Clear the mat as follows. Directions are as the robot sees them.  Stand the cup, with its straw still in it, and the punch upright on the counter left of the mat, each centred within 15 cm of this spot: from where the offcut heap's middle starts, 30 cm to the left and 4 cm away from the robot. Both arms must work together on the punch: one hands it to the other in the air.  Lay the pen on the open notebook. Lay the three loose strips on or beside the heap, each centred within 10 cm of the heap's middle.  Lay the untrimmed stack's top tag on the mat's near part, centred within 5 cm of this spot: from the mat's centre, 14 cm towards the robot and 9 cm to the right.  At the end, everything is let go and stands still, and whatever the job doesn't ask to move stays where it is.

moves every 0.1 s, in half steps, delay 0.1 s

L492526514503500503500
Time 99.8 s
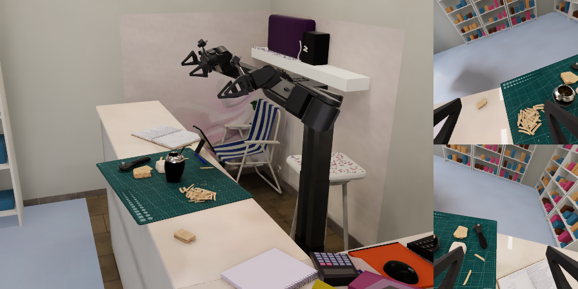C520 R466591749411531468459472587099e501589835 L505594643413535466476531592099e588590602

L484550526505500508500
L477580545504506501500
L485562535501506496500e454490515
L487552529502504501500e454484519
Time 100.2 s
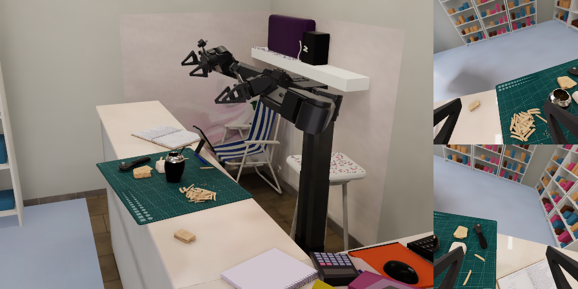C520 R466591749411531468459472587099e501589835 L503600646411531466473526593099e582591603

L486546531501500509500
L480570548502504505500
L486558537501506496500
L489558528501504496500
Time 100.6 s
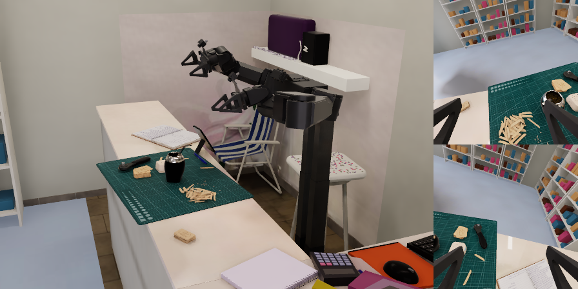C520 R466591749411531468459472587099e501589835 L500611653410527467473523594099e569591608

L486556525506500507500
L476588540504502500500
L478568519506498496500
L482544514505496504500
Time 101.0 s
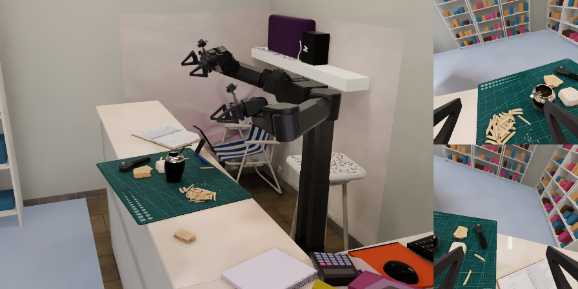C520 R466591749411531468459472587099e501589835 L498623659408526470475520595099e559602611

L479538522506502513500
L483552521508502501500
L491528512503496497500e517636494
L489514513502494507500e541722511
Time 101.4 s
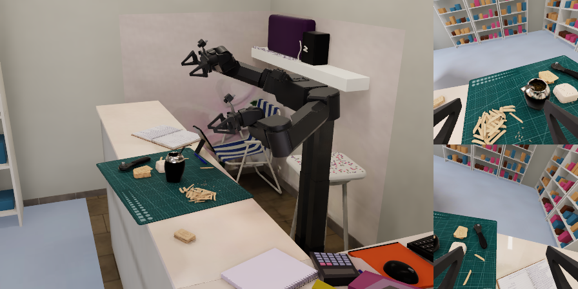C520 R466591749411531468459472587099e501589835 L495630663407523472477519595099e556618613

L496538500514490503500
L488564515517492500500
L479540522508496512500e500596545
L475560533508500507500e503596548
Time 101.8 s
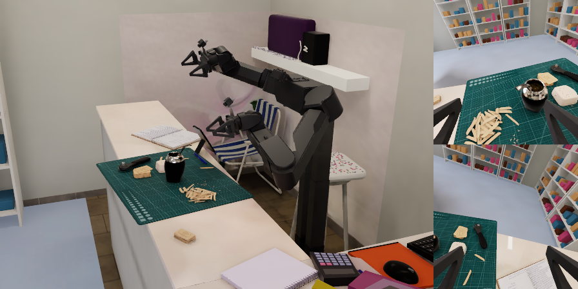C520 R466591749411531468459472587099e501589835 L493634666406518470473515595099e560647616

L488566521511498498500
L487550518506498502500
L481544523503498510500
L479578539505500504500
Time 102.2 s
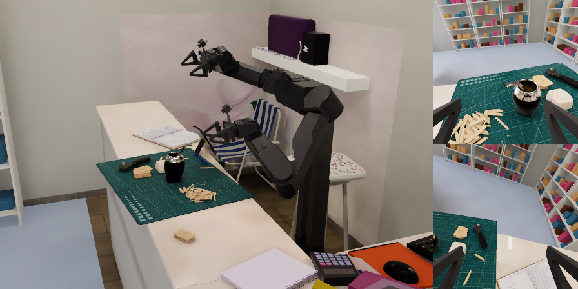C520 R466591749411531468459472587099e501589835 L490643670406515471472509596099e561660623

L487562529e509554538
L485560522505500498500e511548534
L480558520508498507500
L475568527505498504500
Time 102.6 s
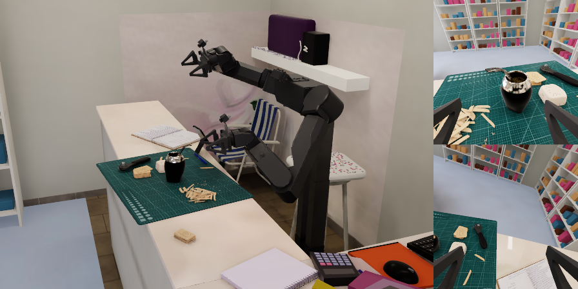C520 R466591749411531468459472587099e501589835 L487653676405511472473505596099e562669629

L485558522
L484546513503500499500e513534528
L480538507e516532525
L482542502506496500500
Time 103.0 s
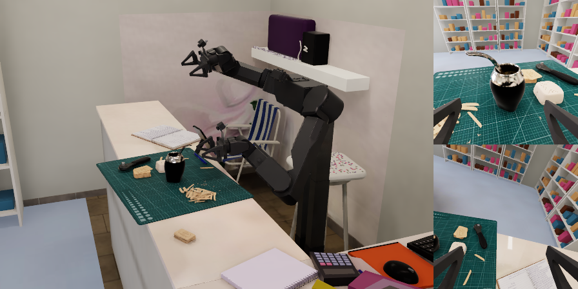C520 R466591749411531468459472587099e501589835 L483662679404509473474503596099e563674634

L482530502
L486522497
L489520500
L491520501
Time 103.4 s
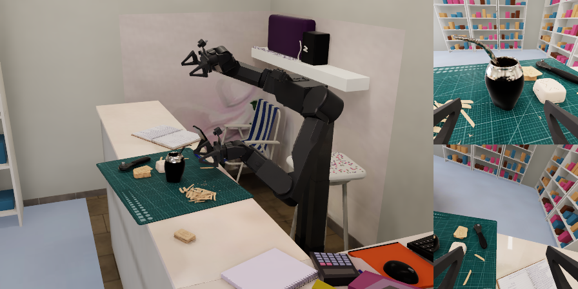C520 R466591749411531468459472587099e501589835 L480666680404509473473501596099e564678637

L490520503504498500500
L491520501
L492520499
L494516498
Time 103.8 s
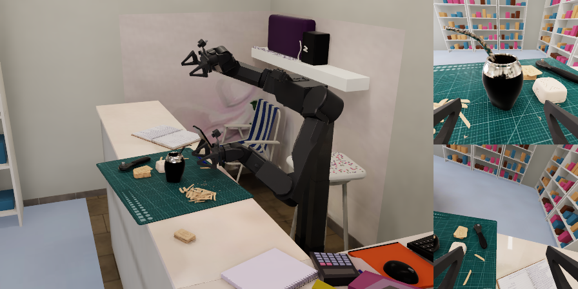C520 R466591749411531468459472587099e501589835 L478668681404508473473500596099e565679638

L498510499
L500506500
L500506500
L500506500
L500506500
L500506500
L500506500
L500506500
L500506500
L500506500
L500504500
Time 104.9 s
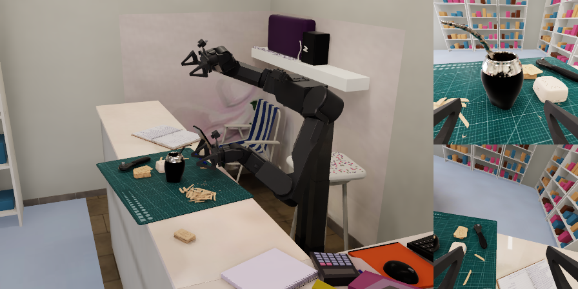C520 R466591749411531468459472587099e501589835 L478670681404508473473500596099e565680639

hold
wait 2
L472504489
L446506478
L439504470
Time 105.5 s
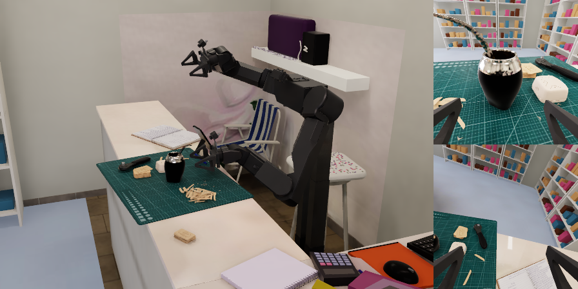C520 R466591749411531468459472587099e501589835 L475672680404510474474499596099e564680639

L444496472
L454494480
L475496488
L479496488
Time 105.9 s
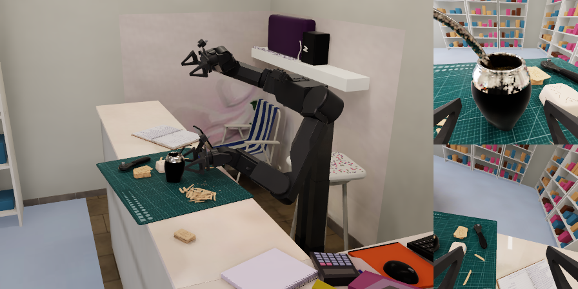C520 R466591749411531468459472587099e501589835 L466673677404510473473499596099e562679641

L476494491
L475492488
L478490492
L479492492
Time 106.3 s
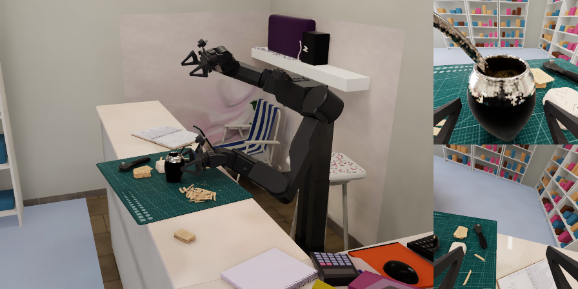C520 R466591749411531468459472587099e501589835 L462673675404510473472500596099e560679641

L481494493
L481494493
L482492491
L488492493
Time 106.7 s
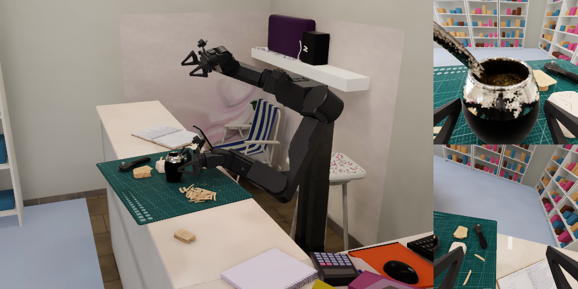C520 R466591749411531468459472587099e501589835 L459674675404510473472500596099e559678642

L493490495
L496492499
L496492499
L496492499
L496492499
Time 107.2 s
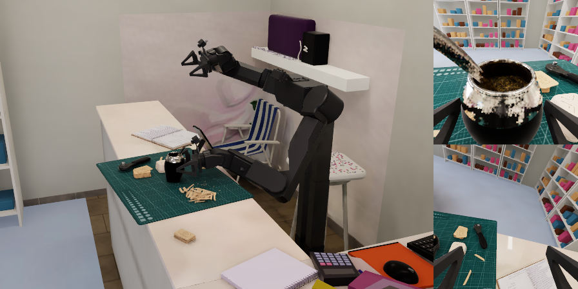C520 R466591749411531468459472587099e501589835 L458673674404510472472500596099e559678642

L498494499
hold
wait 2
L500500500499500502492
L500500500499500502492
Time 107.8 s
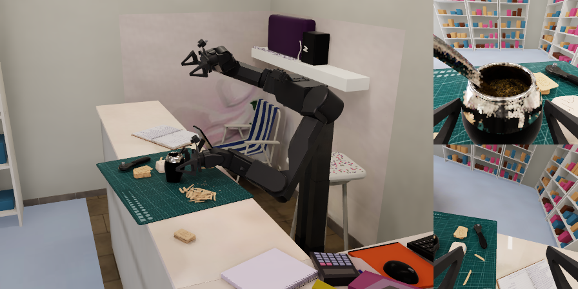C520 R466591749411531468459472587099e501589835 L458672674404509472472500596097e559678642

L500502500500500500485
L499504502501500498485
L499504502501500498485
L499502502500500500485
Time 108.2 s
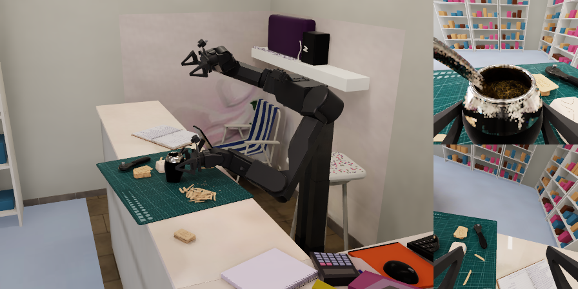C520 R466591749411531468459472587099e501589835 L458672674404508472472500596082e559678642

L499502502500500500492
L499502502500500500492
L499472502501500498492
L499442502
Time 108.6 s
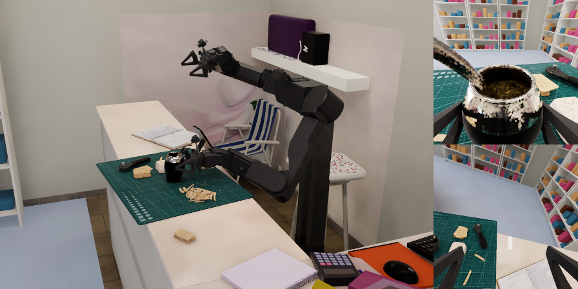C520 R466591749411531468459472587099e501589835 L458672674404510472472500596082e558677641

L501414503
L502396505496504509490
L503424503496502511490
L504460495495500509490
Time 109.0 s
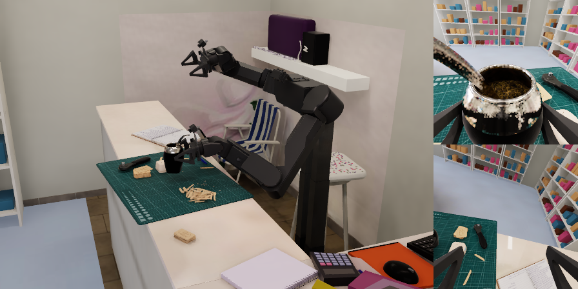C520 R466591749411531468459472587099e501589835 L457660674405512472472498596082e553671640

L507494494
L507496494
L507494494
L507494494
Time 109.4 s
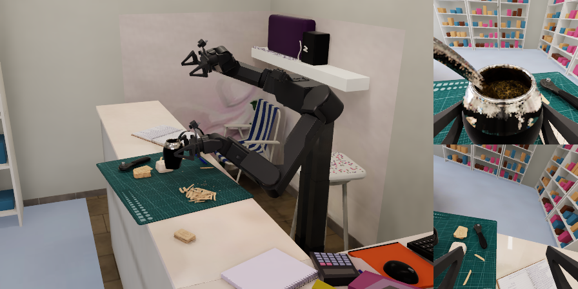C520 R466591749411531468459472587099e501589835 L457658675405511472472498596082e552670639

L505494493494500504490
L505492493494500504490
L505494491
L507496492
L507496492
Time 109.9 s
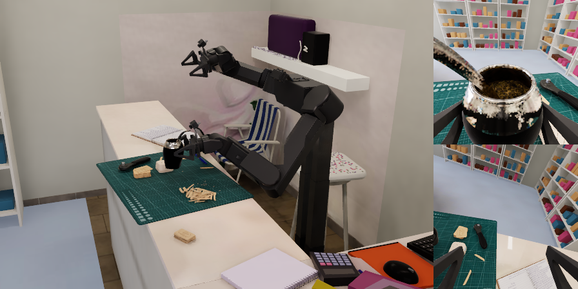C520 R466591749411531468459472587099e501589835 L457658675404510472472498596082e553670638

L505496491
L505496491
L516490463497502503490
L525484435
L535478408497500501490
L524476432
L523470445497500507490
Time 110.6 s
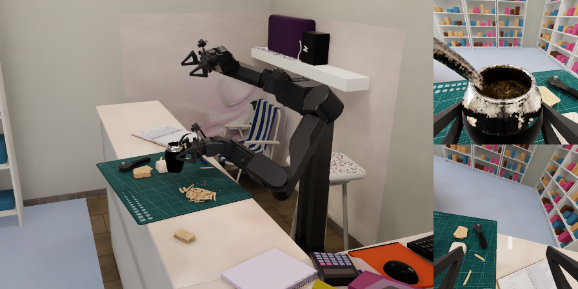C520 R466591749411531468459472587099e501589835 L460658665404512474474500597082e559668631

L525474450500506506490
L534474421
L528478427497496503490
L523478438
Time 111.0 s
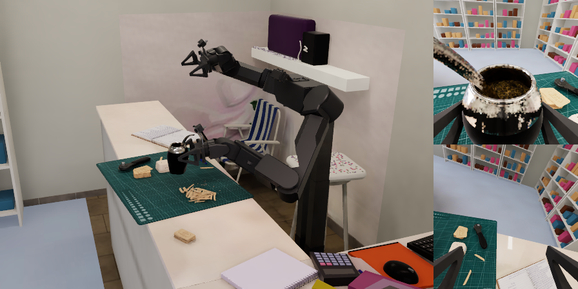C520 R466591749411531468459472587099e501589835 L464655655403511477476499597082e567666624

L525478450499506504490
L533478423496502505490
L528480427494496504490
L525480435497498503490
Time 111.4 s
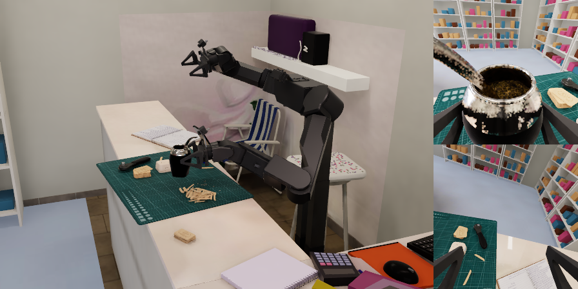C520 R466591749411531468459472587099e501589835 L467654644403511479479499598082e576664617

L525482445
L534482417495500502490
L527482429495496502490e549466467
L524484432494496504490
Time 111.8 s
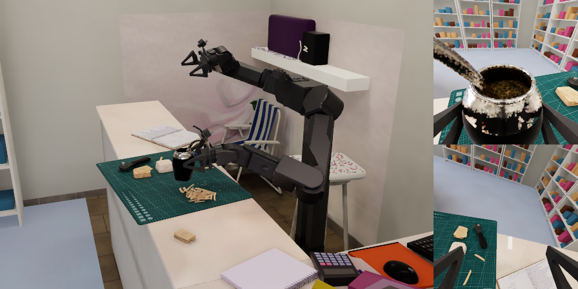C520 R466591749411531468459472587099e501589835 L471653634402511482482498598082e585660612

L523488440
L533486414495498502490
L526488424495496502490
L525494428495496502490
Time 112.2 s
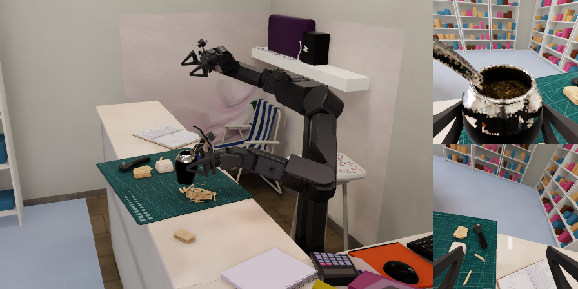C520 R466591749411531468459472587099e501589835 L475652624402510485485498599082e593655607

L525500435
L533504414496498499490
L527500423494494498490
L524498426493494502490
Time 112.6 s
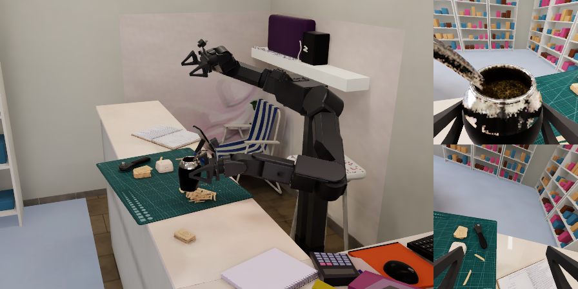C520 R466591749411531468459472587099e501589835 L478654614401510487487498599082e600652605

L524504436497502503490
L532516416498500499490
L528506421494494498490
L526512426494494498490
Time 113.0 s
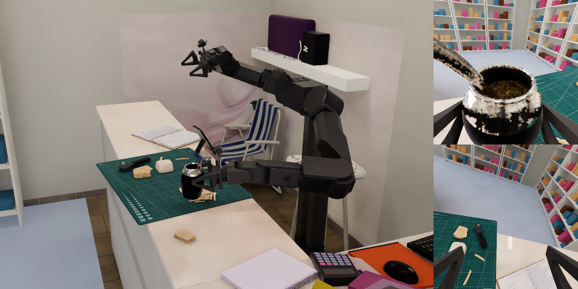C520 R466591749411531468459472587099e501589835 L481657604401510490490498599082e605648603

L523516440
L528530427497498501490
L526522431496494499490
L522524446497494497490e513482494
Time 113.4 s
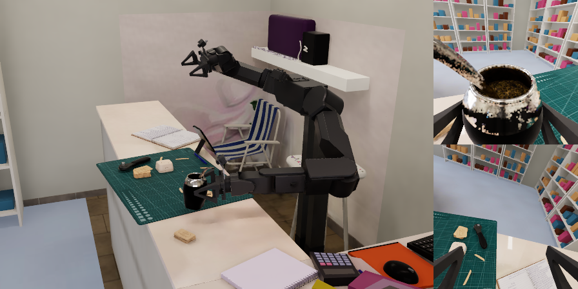C520 R466591749411531468459472587099e501589835 L483661598401508493493498600082e608647602

L514518469
L512524475
L511524476
L510518480
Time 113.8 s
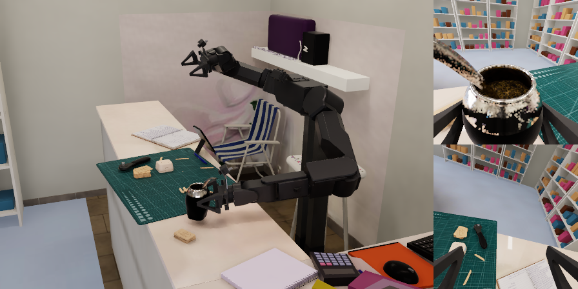C520 R466591749411531468459472587099e501589835 L486668591401509491491497600082e609646602

L508520486
L507518492
L505516493
L503512499
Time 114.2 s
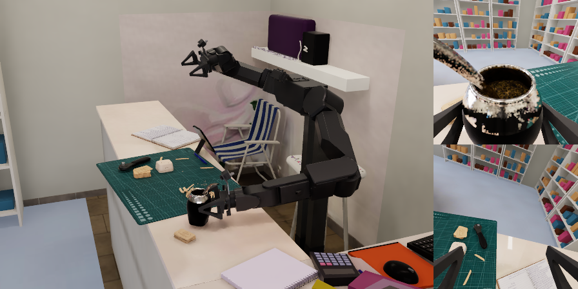C520 R466591749411531468459472587099e501589835 L487671587401509490489498599082e609646602

L501512503
L500512504
L501514503
L502512505
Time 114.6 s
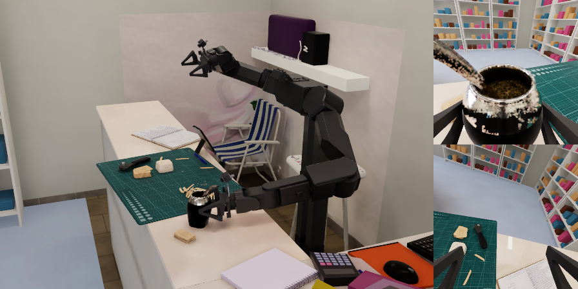C520 R466591749411531468459472587099e501589835 L487672587401509490489498599082e608647603

L502510505
L502510505
L500508504
L500508504
L501506503
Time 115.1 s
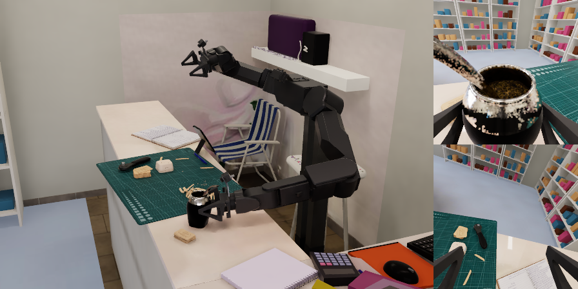C520 R466591749411531468459472587099e501589835 L487672587401508490490499599082e608647603

L501506503
L501506503
L501506503
L501506503
L501506503
L501504503
L501504503
L501504503
L501504503
R491528490501488496500 L501504503498502499519
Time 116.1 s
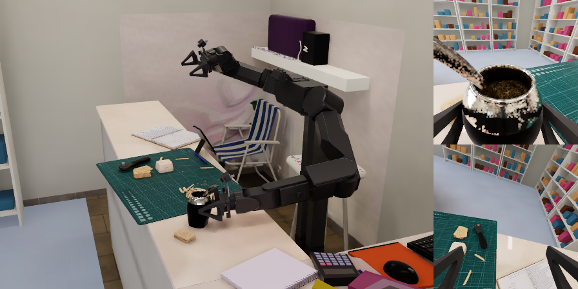C520 R466591749411531468459472587099e502590835 L487672587401508490490499599082e608647603

R482554480503474493500 L501504503498502499519
R478560496502484488500 L500504500501500498514
R474552501502486490500 L525502501
R471554485504476491500 L551498506
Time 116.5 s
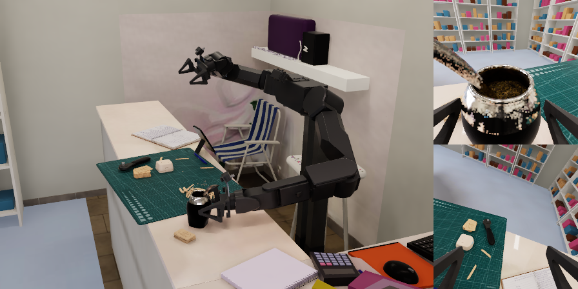C520 R464600744418535454444471578099e502597839 L487672588401507490490500600099e609647603

R470556499502486488500 L554498503
R467554502502488488500 L556482498
R473556488504478491500 L556472504
R468554499502488488500 L550480508
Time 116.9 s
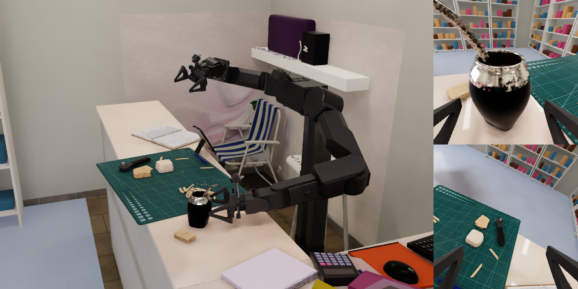C520 R462610740430540441429472565099e504603842 L496674590401508491490499600099e616643602

R465558502502488488500 L549482512496512494500
R467562490504476491500 L550474521497520492500
R466560500505486487500 L545476506495514492500
R460560504505490487500 L536474513493516489500
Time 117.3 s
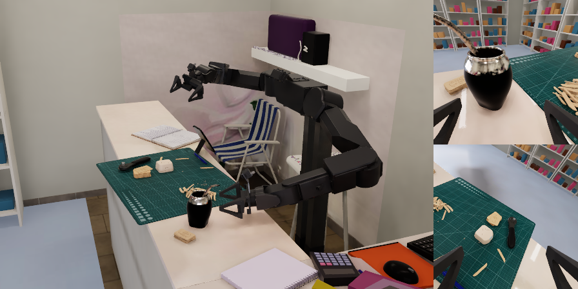C520 R458620736443545431418474551099e505607844 L506672594401512500500501600099e624635601

R467566490504478489500 L531472537494526487500
R467564496505488487500 L527474531495520490500
R462564498505488487500 L514470525493518489500
R473566481504474489500 L504472546495526485500
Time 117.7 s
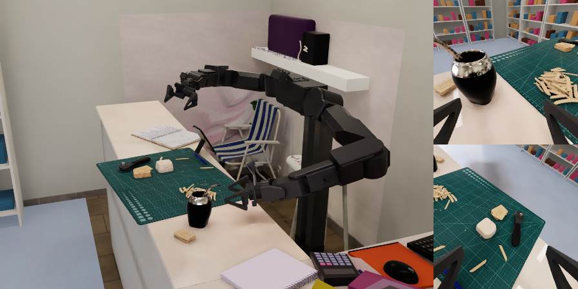C520 R454629736453550427412478541099e504609843 L510668600402518513513503599099e627627600

R468564488505486487500 L497466537494520493500
R463566490505488487500 L496464533492520493500
R471566485504476489500 L501472543490526486500
R466562487504486489500 L497466531494518493500
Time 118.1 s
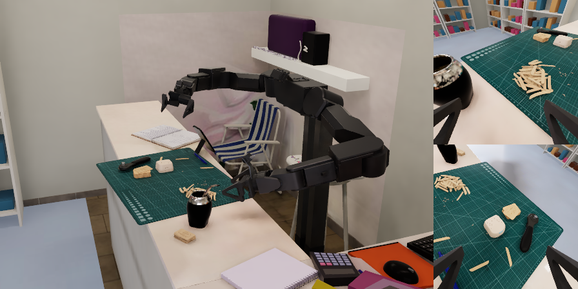C520 R451639731473553420404482520099e500611838 L511665610410530531533503594099e626626600

R463568490506486489500 L497470537497520492500
R471570487506476489500 L497476552497526486500
R464564488506486489500 L489468541498520495500
R464568488506488489500 L490472543498520495500
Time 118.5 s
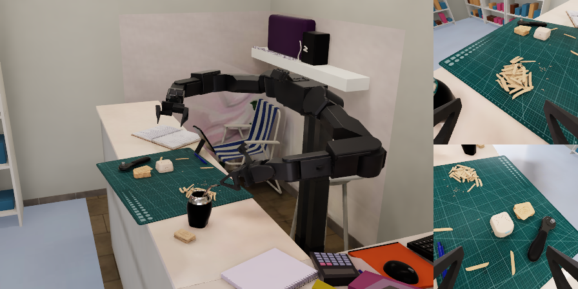C520 R447649727490557418401487503099e493614829 L511660619418538543548504588099e624626599

R469570486505478491500 L498478551497526486500
R466564489505488491500 L493472542498522493500
R470564484506488489500 L488472538498518495500
R479562488505480491500 L497482537498520489500
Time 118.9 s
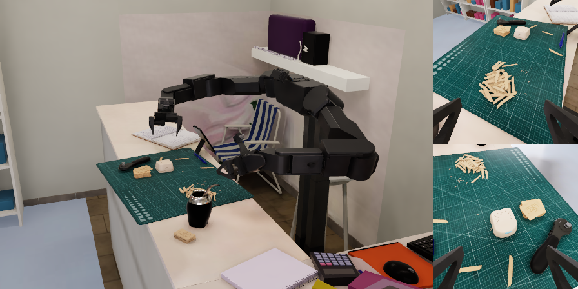C520 R445659723507559419401492486099e487617817 L510657628430545555562503578099e619628599

R464562488506490489500 L491474540498520493500
R478542490505496493500 L492484521499510497500
R483534494503500497500 L497492503
R493532491501496496500 L501500496
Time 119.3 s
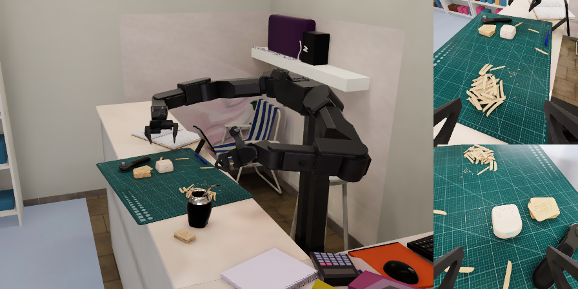C520 R442667720517560422403496476099e483619806 L510654635438549561570501571099e614629598

R492536493502498494500 L500498496
R498528482502496494500 L501498496
R499522487 L501498496
R493520491501500498500 L501498496
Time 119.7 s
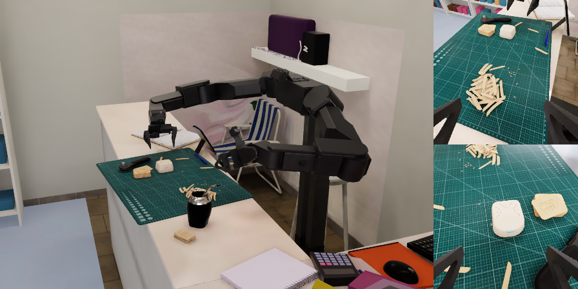C520 R441672719521561424404498472099e482620800 L510654635438549561571501571099e613629598

R498522495501498496500e495498474 L501498496
R499524491e494496470 L501498496
R500524496507496498500 L501498496
R496508499 L500496496
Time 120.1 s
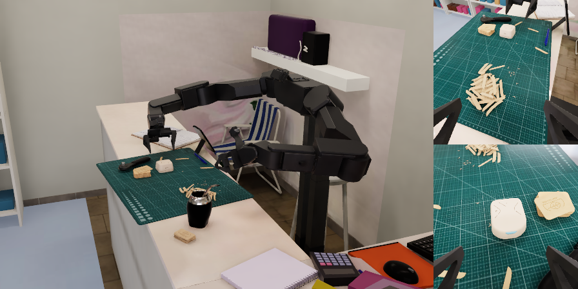C520 R441676717524561424405500470099e481621796 L510654635438549561571501571099e613629598

R491498496 L500498496
R494496500
R494496500
R497494497
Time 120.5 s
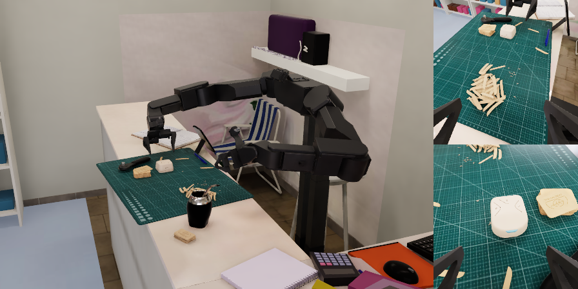C520 R441677717525561425405501469099e481621794 L510654634438549561570501571099e613629598

R496496499
R497494497
R497494497
R497494497
R497494497
R497494497
R497494497
R497494497
R500508477
R505522457499502502500
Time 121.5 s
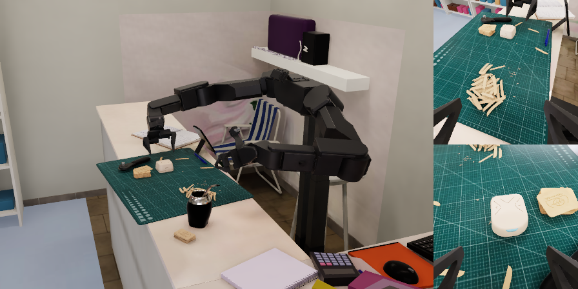C520 R441677718525562425405501469099e481621794 L510654634438549561570501571099e613629598

R513532449
R520532458
R518536470
R511526483
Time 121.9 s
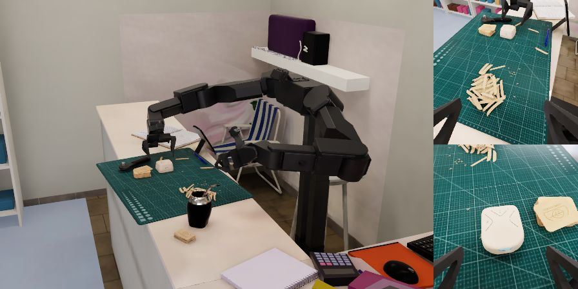C520 R441679710522562424404499471099e480623789 L510654634438549561570501571099e613629598

R508522486
R504522489501504498500
R507524488
R514524486e499504485
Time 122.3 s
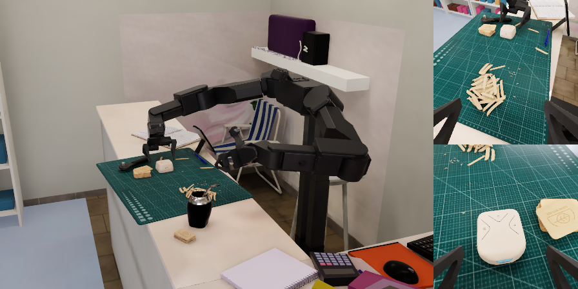C520 R442682706522562424404499472099e480624787 L510654634438549561570501571099e613629598

R512522485e500502483
R512518485
R506508483
R505506487
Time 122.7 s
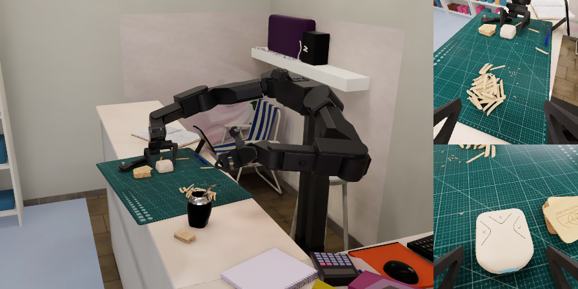C520 R443686704522561424404500472099e480625785 L510654634438549561570501571099e613629598

R505506491
R503506497
R503506499
R503506499
R503506497
R503506499
R503506497
R503506499
R503506497
R501506496
R503506497
R501506498
R503506499
R501506498
R503506499500500500492
R501506498500500500492
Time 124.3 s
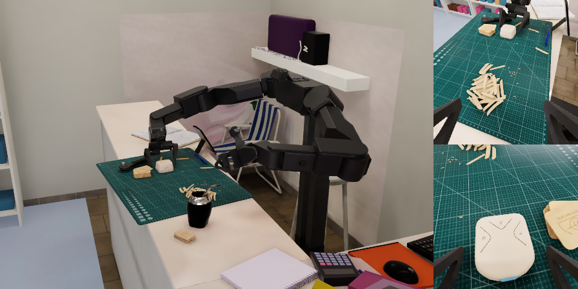C520 R444686703523561424404500471098e480625784 L510654634438549561570501571099e613629598

R503506499500500500485
R503506499501500498485
R503506499501500498485
R503506499500500500485
